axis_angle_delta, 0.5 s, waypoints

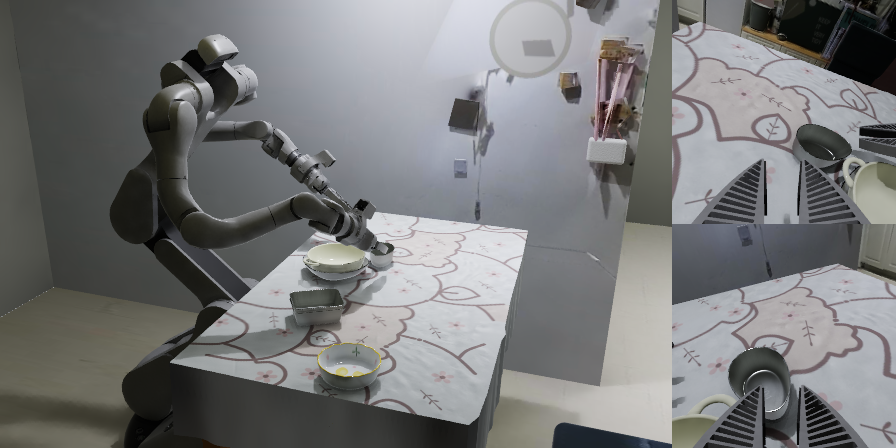R 456 149 80, 19 82 -55, 94 -31 -14, 32. L 308 311 126, 80 -8 -59, 13 -94 32, 32. Camera 979 -1667 842, -32 88 -34, 94 34 0

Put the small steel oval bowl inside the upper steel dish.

right position: 1.1 0.1 -0.5; rotation: 0.74 0.46 -0.50 0.6; gripper: 3.3
left position: 0.0 0.0 0.0; gripper: 3.4
